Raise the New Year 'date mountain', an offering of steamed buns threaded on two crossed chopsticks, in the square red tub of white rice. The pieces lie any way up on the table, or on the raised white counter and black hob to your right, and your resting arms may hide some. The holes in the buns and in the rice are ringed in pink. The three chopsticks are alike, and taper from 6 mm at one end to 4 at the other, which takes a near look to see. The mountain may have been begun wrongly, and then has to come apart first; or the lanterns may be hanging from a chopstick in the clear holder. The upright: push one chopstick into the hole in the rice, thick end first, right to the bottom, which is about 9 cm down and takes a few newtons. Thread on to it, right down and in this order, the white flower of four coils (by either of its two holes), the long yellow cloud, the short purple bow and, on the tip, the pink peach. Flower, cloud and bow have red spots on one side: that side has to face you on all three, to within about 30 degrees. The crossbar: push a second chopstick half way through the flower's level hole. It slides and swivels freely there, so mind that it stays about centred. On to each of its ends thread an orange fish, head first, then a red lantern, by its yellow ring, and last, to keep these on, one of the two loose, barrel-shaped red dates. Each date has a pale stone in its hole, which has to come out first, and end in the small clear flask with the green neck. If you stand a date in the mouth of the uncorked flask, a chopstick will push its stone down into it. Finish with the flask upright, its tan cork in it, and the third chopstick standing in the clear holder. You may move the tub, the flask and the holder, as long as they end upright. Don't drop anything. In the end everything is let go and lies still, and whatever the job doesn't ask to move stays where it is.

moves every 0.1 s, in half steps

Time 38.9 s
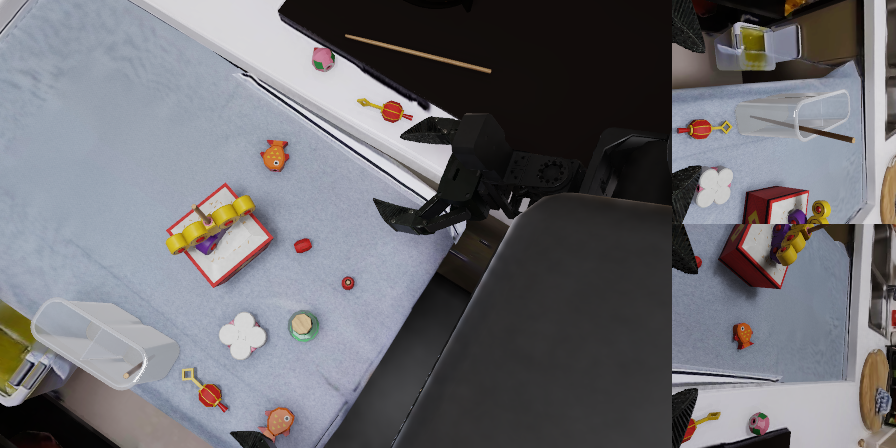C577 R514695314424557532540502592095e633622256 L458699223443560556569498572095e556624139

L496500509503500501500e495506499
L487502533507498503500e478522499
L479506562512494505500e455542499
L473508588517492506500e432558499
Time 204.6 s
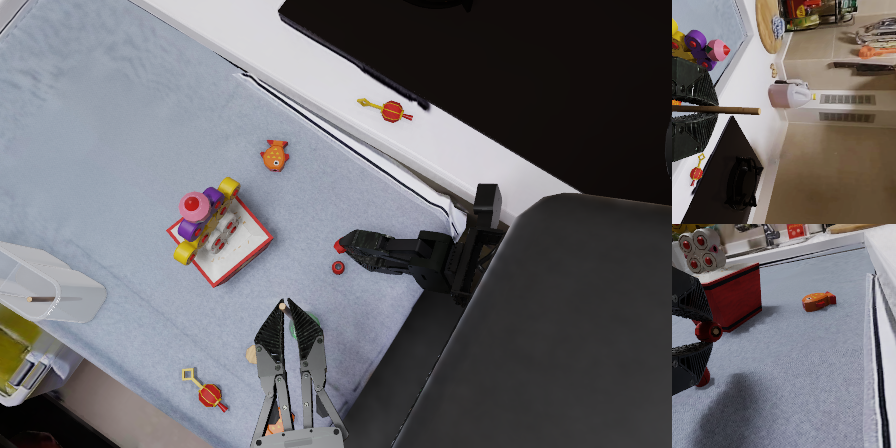C577 R504720290413543525537589474019e624636284 L490652265488517598599500512005e534623125

R537510476563486509490
R530506475564488506490
R522504478564488506490
R516500479565488503490
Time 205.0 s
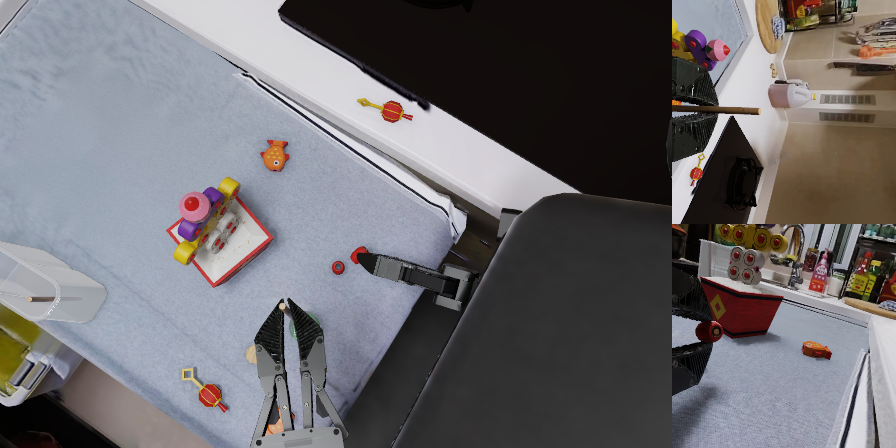C577 R510719286409523533532592523019e620640275 L490652265488517598599500512005e534623125

R514500480567488500490
R506496475569488494490
R501496474566490489490
R490492471562488484490
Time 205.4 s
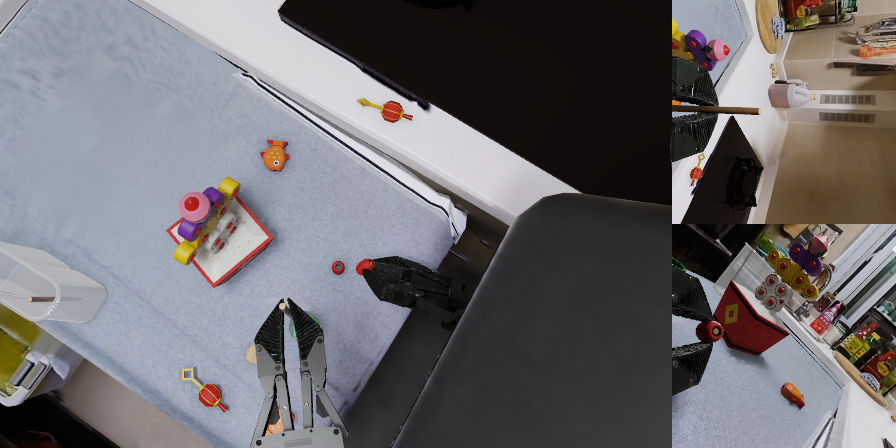C577 R511717281406512533532567568019e613645268 L490652265488517598599500512005e534623125

R485490471564484478490
R478484471560478471490
R474482476557476466490
R465470477552470462490e570456582
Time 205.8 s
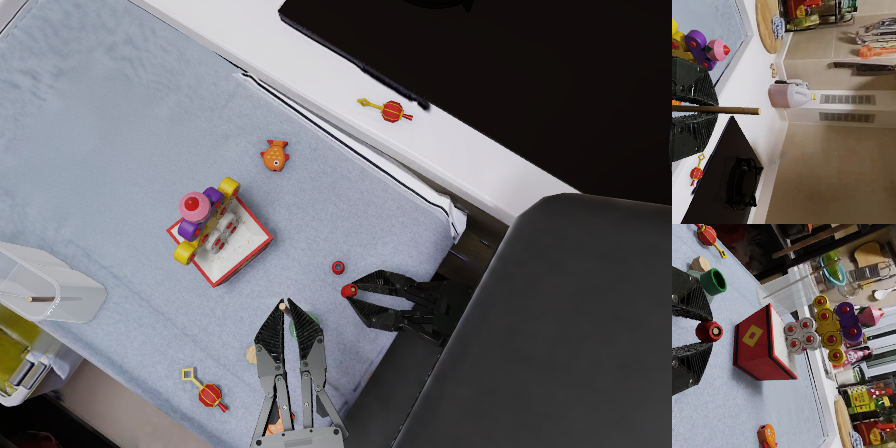C577 R505716273405522523528525593019e616643274 L490652265488517598599500512005e534623125

R459464473541466459490e561454587
R451456469528462465490
R466462478513474478490
R462462479510474478490
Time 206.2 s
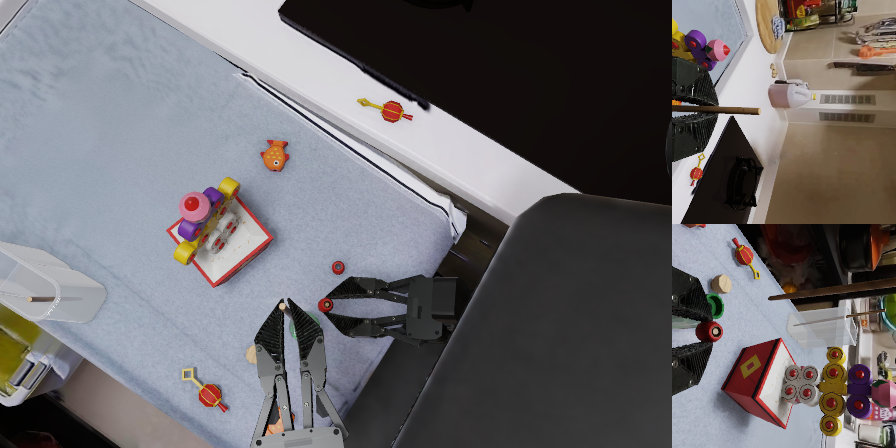C577 R498712267410543507509503600019e623637288 L490652265488517598599500512005e534623125

R473482481509478480490
R458462488504480491490
R465484481502476480490
R463482489502482487490
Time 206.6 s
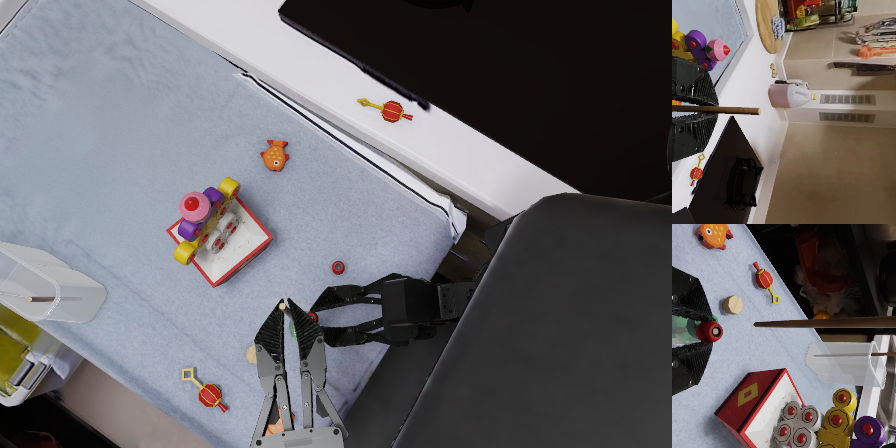C577 R492709263417556494493499600019e620638294 L490652265488517598599500512005e534623125

R470492497502490496490
R489512497
R495512499e490504511
R500510500e494502510
